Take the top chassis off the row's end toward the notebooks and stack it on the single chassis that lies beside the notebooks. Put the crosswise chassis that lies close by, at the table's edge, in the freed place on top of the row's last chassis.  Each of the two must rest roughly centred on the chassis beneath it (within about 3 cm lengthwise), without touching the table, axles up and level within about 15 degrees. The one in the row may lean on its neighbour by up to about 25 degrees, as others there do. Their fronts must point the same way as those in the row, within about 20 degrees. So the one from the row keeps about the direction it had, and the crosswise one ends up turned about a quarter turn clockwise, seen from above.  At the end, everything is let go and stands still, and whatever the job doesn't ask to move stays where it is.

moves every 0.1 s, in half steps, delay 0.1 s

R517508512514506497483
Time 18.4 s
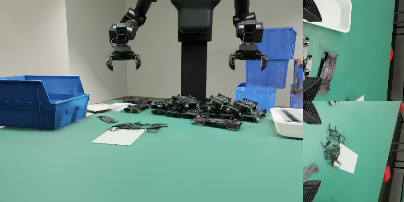C510 R470516534515558420401504484106e477440661 L600516517474558423405498530105e636447643

R532516523527514494483
R545510525531514493485
R547510524531514493493
R546508520529514493500
R546508520529514493500e509548469
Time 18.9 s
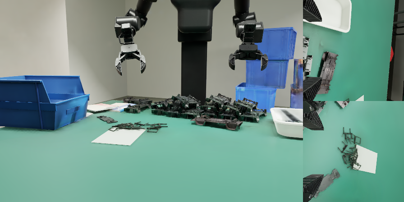C510 R478521542509577437401511499088e479443659 L600516517474558423405498530105e636447643

R543508517529514493500e517562457
R538508516527514494500
R536508512527516494500
R536508512527516494500
R536506506525516494500e502552430
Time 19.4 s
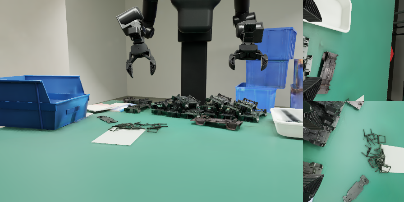C510 R489525550508592461403515516088e488460647 L600516517474558423405498530105e636447643

R530518524534518494500e466528450
R541522534539520493500e440512462
R549524542545520490500e427502467
R552528550549518489500e399486470
R549526542541512493500
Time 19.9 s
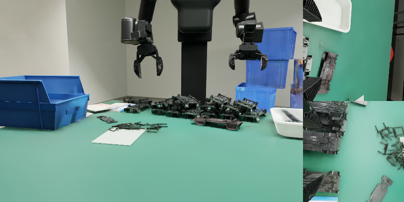C510 R498528555509598485408514536088e480465637 L600516517474558423405498530105e636447643

R543520535536510494500
R542518533534512494500
R523512521518506498500
R520510518506498501500
R524510517e476488487
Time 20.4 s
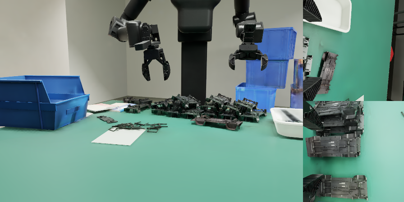C510 R507532562514599509413508548088e457459627 L600516517474558423405498530105e636447643

R526510517503500497500e470484484
R518506514
R517506512
R514504509e480490486
R514504509502502500500e473484480
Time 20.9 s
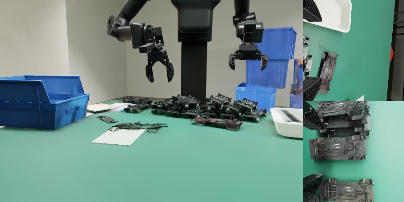C510 R512534565515598511413508549088e455457625 L600516517474558423405498530105e636447643

R508504508
R512504509
R512502508e486492485
R510502506e484492483
R500500502
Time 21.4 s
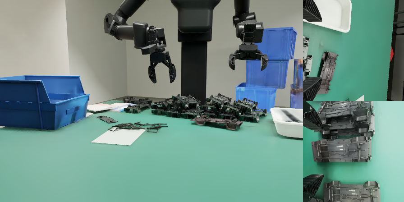C510 R515535567514598511414507550088e451455622 L600516517474558423405498530105e636447643

hold
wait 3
R502528498496498491500
R503560495490498482500
R488550503494500491500
R489548507496498491500
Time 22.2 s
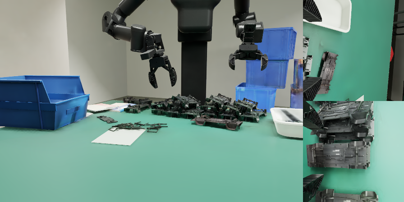C510 R516542566523597507414517548088e449453622 L600516517474558423405498530105e636447643

R498554498491498486500
R488550503494500491500
R497538505
R502536502
R508530498
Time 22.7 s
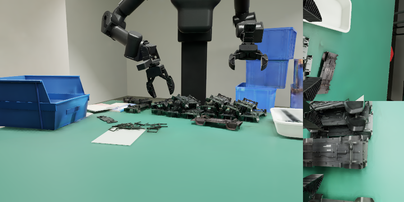C510 R516553566530595502415526546088e448453622 L600516517474558423405498530105e636447643

R505524497
R503520497
R504516499
R504514499
R504514499
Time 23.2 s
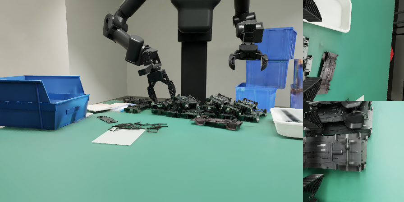C510 R517558565530595502415526546088e451456621 L600516517474558423405498530105e636447643

R504514499
R502514500
R502508500
hold
hold
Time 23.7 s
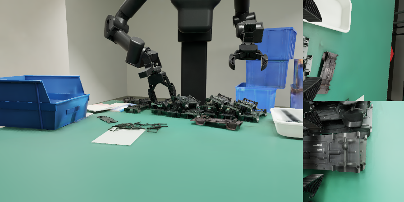C510 R517560565530595502415526546088e453458620 L600516517474558423405498530105e636447643

hold
hold
R498500500500498502460
R498500500500500500460
R500500500500500500460
R500500500500500500463
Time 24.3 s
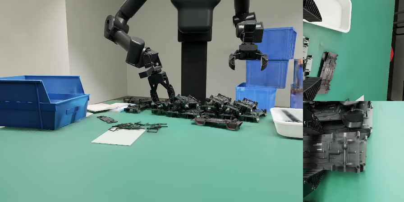C510 R518560565530595502415526546069e453458620 L600516517474558423405498530105e636447643

R498500500500500500463
R498500500500500500463
R491468504500500502490
R479434509503500503490
R460440503504496509490
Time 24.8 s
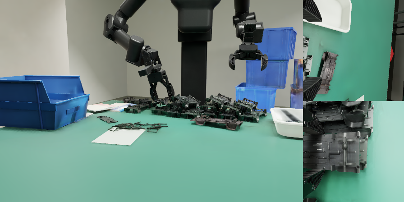C510 R516556566529596503415524546069e451456621 L600516517474558423405498530105e636447643

R449464499507494513490
R454478496507496511490
R475486491501498506490
R478492495501498504490
R475494498503498505490
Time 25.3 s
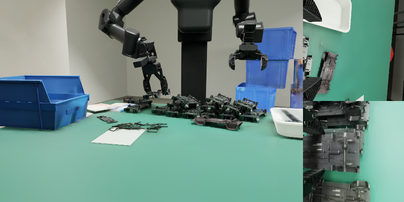C510 R507549567522597509412516545069e445451619 L600516517474558423405498530105e636447643

R472496492504498507490
R478498493
R482498494501498504490
R483498498
R485496497501500504490
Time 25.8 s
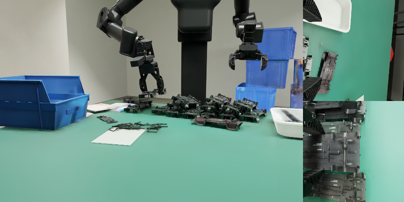C510 R502548566517598511411511544069e444450618 L600516517474558423405498530105e636447643

R485496497503500503490
R487498497503498503490
R489500496
R496500499
hold
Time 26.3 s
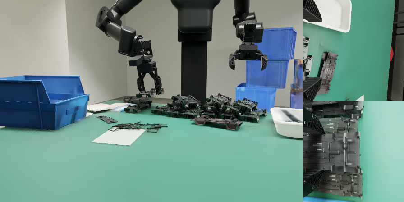C510 R499548565515598513410508543069e443449617 L600516517474558423405498530105e636447643

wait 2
R472500513
R446502525
R446504525
R447506527
R441508530
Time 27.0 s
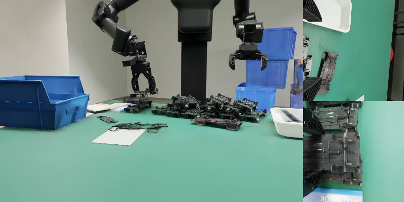C510 R490548569515598513410508543069e438442617 L600516517474558423405498530105e636447643

R442508525503500503490
R463520519
R477530509
R483532508
R489526505
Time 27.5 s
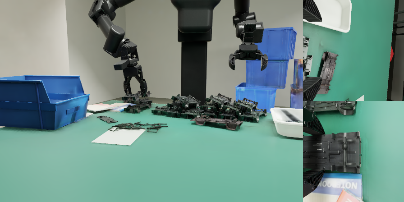C510 R480553574514598514410507543069e435437618 L600516517474558423405498530105e636447643

R491520504
R496518501
R500516500
R504514499
R502512498
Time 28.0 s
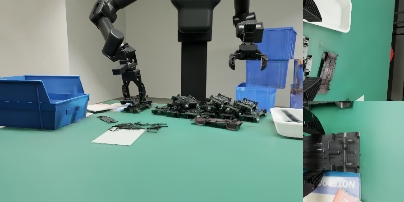C510 R478558575514598514410507543069e437440618 L600516517474558423405498530105e636447643

R502508498
R502508498
R502510500
R502506500500498500521
R502502500500498500521
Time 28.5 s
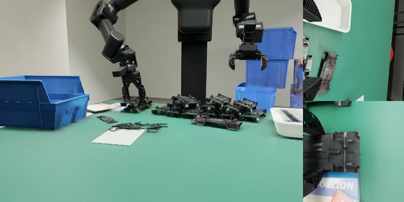C510 R478560574514598514410507543069e438442617 L600516517474558423405498530105e636447643

R502500500500500500518
R500500500500500500508
hold
hold
hold
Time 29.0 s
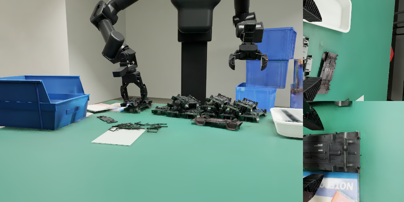C510 R479560574514598514410507542088e438441617 L600516517474558423405498530105e636447643

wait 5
R498466502498494500500
R497430505498488500500
R492434512498474502500
R495456522498464502500
R498476535498462502500
R500486543498462502500
